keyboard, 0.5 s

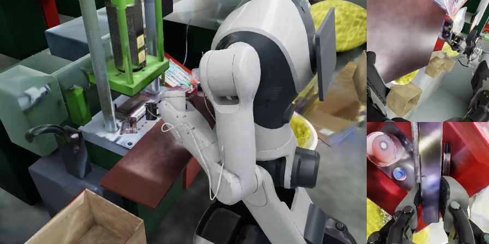R 175 815 1346, -33 94 -11, -30 1 95, 23. L -15 692 973, 4 58 81, -5 -81 58, 112. Camera 922, 0 62 78, 100 -1 0

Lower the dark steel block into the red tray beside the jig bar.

R> f1 x23
